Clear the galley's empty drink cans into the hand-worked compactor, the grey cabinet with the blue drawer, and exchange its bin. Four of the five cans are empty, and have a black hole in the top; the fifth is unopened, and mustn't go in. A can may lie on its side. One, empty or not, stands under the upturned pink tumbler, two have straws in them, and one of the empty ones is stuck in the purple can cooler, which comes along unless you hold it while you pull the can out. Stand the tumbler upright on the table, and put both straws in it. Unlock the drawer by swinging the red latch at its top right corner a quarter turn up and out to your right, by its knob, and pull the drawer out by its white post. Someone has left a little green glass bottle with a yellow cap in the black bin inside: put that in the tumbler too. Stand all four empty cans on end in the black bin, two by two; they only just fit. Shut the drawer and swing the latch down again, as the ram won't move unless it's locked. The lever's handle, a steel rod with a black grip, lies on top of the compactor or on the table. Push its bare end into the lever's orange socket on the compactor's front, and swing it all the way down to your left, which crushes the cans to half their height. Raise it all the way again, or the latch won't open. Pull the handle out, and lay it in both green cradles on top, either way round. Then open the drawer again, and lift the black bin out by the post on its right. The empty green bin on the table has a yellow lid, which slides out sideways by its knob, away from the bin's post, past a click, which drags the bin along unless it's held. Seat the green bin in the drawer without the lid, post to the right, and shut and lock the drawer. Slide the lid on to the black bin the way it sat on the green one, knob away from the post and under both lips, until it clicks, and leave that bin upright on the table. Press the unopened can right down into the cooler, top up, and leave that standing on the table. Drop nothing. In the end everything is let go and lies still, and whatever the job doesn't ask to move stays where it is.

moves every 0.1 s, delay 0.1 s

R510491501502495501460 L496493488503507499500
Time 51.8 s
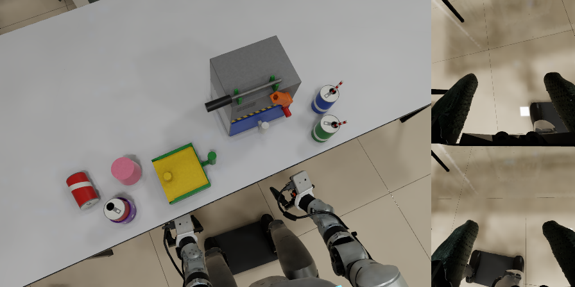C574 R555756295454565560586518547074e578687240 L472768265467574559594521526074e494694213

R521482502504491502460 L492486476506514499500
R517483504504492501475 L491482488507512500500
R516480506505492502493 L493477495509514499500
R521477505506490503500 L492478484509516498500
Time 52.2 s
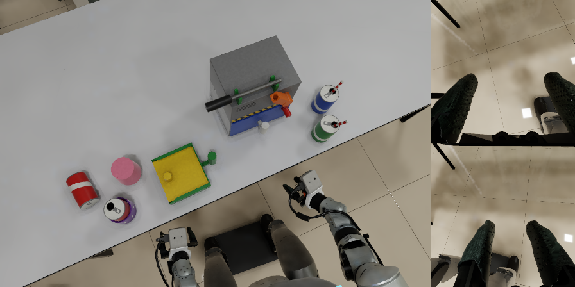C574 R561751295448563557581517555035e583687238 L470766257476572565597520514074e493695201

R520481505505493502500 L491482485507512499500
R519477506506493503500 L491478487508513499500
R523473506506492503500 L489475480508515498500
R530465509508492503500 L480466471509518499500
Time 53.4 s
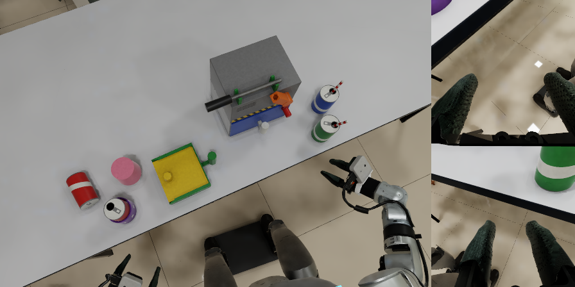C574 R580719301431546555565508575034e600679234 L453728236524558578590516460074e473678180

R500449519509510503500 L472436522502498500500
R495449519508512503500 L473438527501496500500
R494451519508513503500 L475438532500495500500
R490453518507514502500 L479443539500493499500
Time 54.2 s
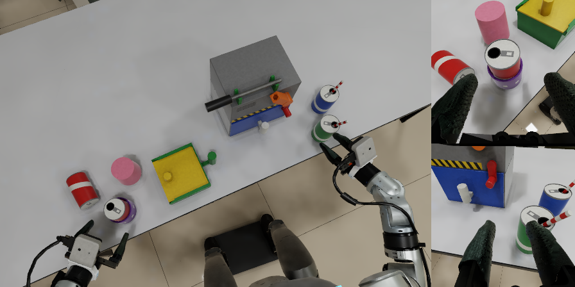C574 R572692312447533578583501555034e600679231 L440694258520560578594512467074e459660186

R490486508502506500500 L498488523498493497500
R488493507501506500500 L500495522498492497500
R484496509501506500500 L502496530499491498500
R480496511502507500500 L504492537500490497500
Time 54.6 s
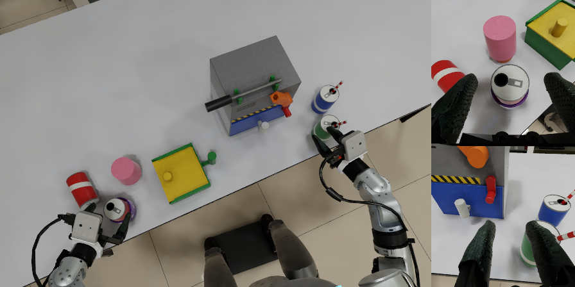C574 R566689316454531583588501548034e596682234 L442692269517561577597506475074e457659194

R488497508502506498500 L501497523498492498500
R491499506501504498500 L499500516498493499500
R492500506501503499500 L499497517500494499500
R491500506501503500500 L499495519501494499500
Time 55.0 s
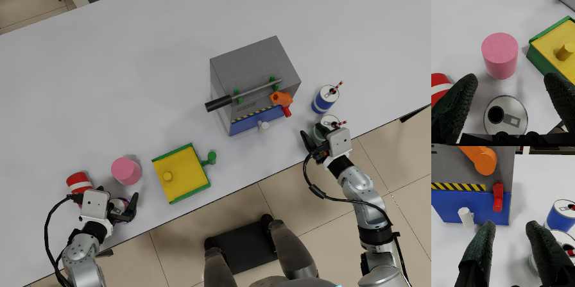C574 R560689318458531586590501543034e592684237 L445693279514562577598501481074e457662202

R493501505501503499500 L495495515501494500500
R495499505502503499500 L494494512501494500500
R497499504 L494492510502495501500
R497498504 L494491509502495501500
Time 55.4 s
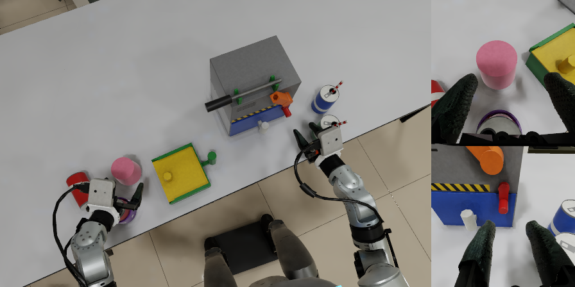C574 R557691319461532586591500541034e589685238 L447694284513564576599498485074e457664207

R497497505 L494490510503495501500
R497497505501502500500 L494490510503496500500
R497497504 L494490510503496500500
R499497503 L493489507503496501500
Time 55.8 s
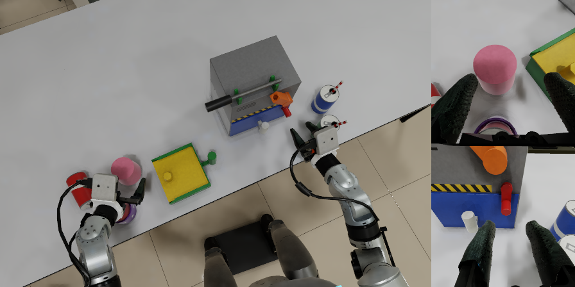C574 R555691320462531587591500540034e588685238 L448695287511564576599497488074e458665209

R501497502 L493489504503497501500
R502496502 L492487503503498501500
R502495502 L493487504504498501500
R502495502 L493487503504498502500
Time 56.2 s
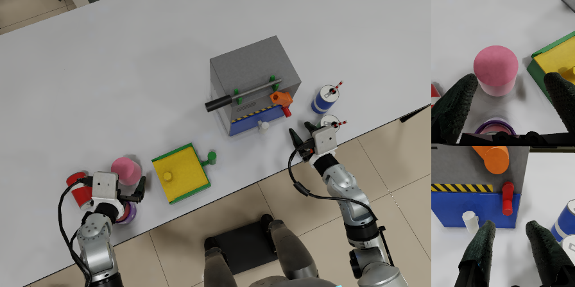C574 R555692320462532587592500540034e587685239 L448696287510565576599497489074e458665210

R502495502 L493487503504498502500
R502495502 L495489502503499501500
R502496502 L496493501
R501498501 L498496501
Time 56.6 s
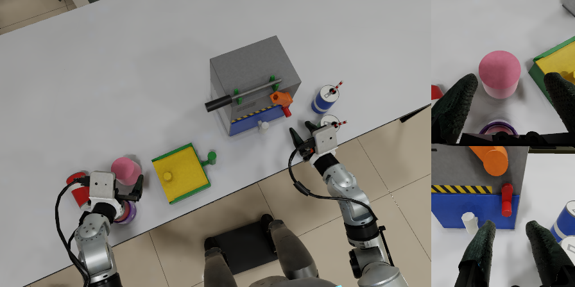C574 R555691320462531587592500540034e587685239 L447693288509563577599498490074e458665210

L498498501
hold
hold
hold
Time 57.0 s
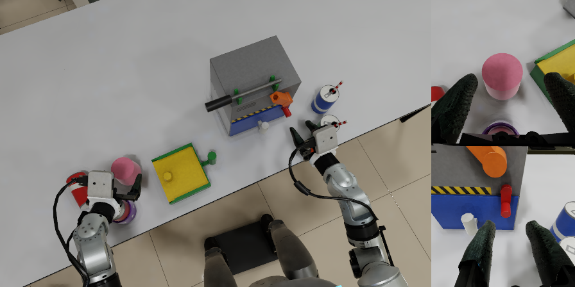C574 R555691321463531587592500539034e587685239 L446692288508562578600499491074e458664211

hold
R495504506501501500500
R490509512501502500500
R488512516
R490513515
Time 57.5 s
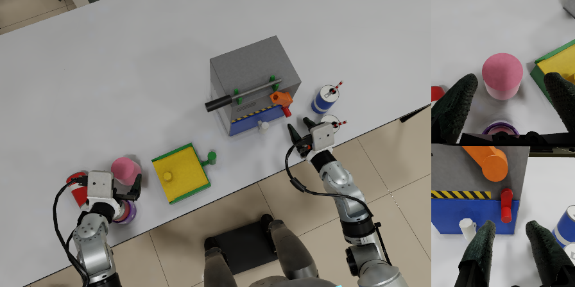C574 R553691324464529589593499538034e585685241 L446692288508562578600499491074e458664211

R492511514
R494508507
R495507506
R495505506
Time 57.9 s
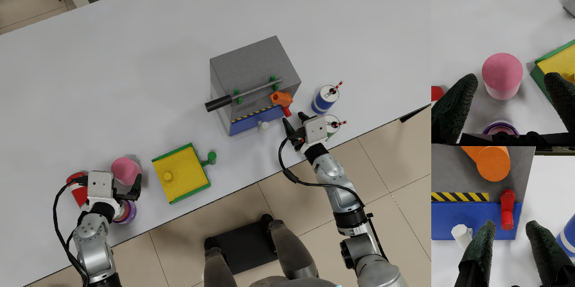C574 R552694328465530589593499537034e582685244 L446692288508562578600499491074e458664211

R494505507
R494505506
R494505506
R493505507
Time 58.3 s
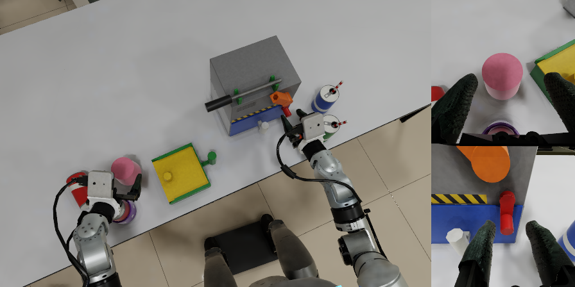C574 R551695331465530589593499537034e581684246 L446692288508562578600499491074e458664211

R494504505
R495503502
R496502500
R496501499
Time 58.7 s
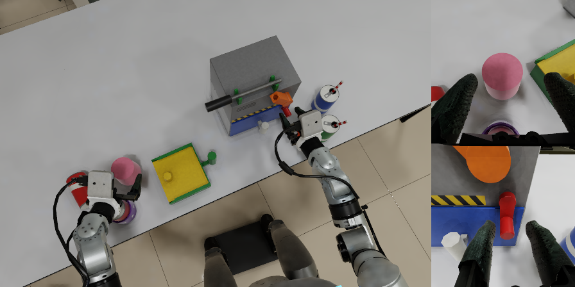C574 R551696332466530589593499536034e580684248 L446692288508562578600499491074e458664211

R496501499
R497500500
R498500500
hold
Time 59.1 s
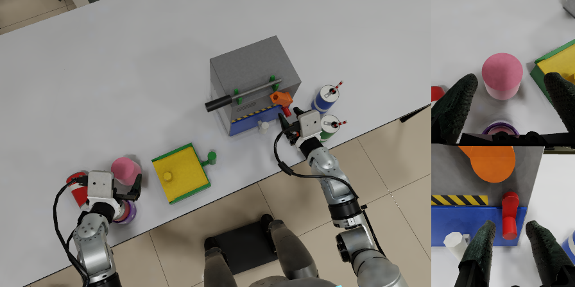C574 R550696332465530589593499537034e580684248 L446692288508562578600499491074e458664211

hold
hold
R500500500500501500466
R500500500500501500466
R500500500500501500481
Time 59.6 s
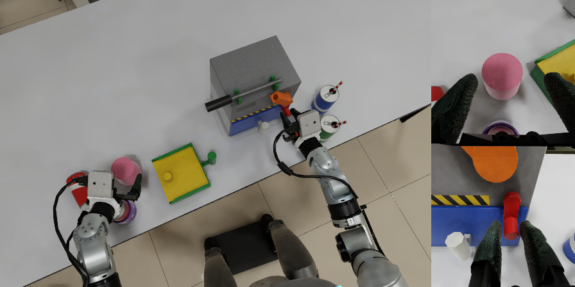C574 R549696332465530588593499537017e580684248 L446692288508562578600499491074e458664211

R500500500500500500485
R500499500500500500485
R500499500500500500485
R505498502
R509497504
R513494505
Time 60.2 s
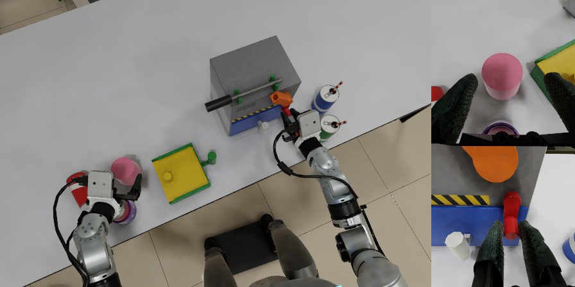C574 R550696332465531588593499538016e580684248 L446692288508562578600499491074e458664211

R516491506
R514488505
R511485504
R508483502
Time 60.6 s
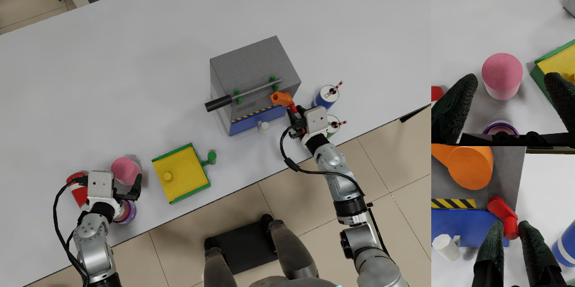C574 R554694334465531588593498537016e582683249 L446692288508562578600499491074e458664211

R505482502
R502487501
R501493500
R500496500
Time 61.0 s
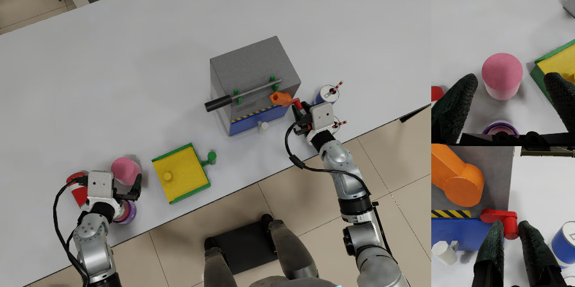C574 R556690334466531589593498537016e583682251 L446692288508562578600499491074e458664211

R500497500
R500497500
R500497500
R500497500
R500497500
R500498500
R500498500
R500498500
R500498500500500501520
R500498500500500501520
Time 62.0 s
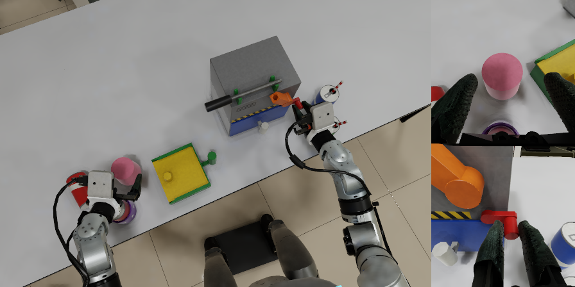C574 R555690334466531589593499537017e583682251 L446692288508562578600499491074e458664211

R501499501500500500515
R502500501
R502501501
hold
